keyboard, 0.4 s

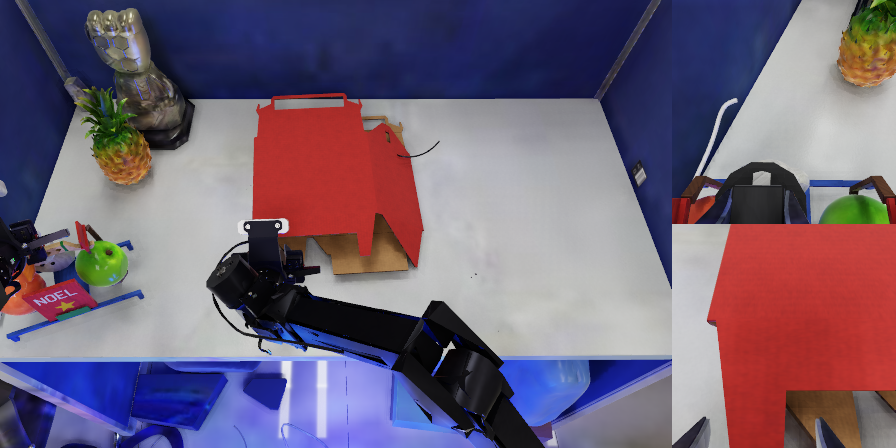R -112 784 422, -6 52 85, 100 0 7, 49. L -464 638 368, -31 62 73, 93 2 38, 24. Camera 846, 0 85 52, 100 0 0

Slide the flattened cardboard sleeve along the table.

L> x24
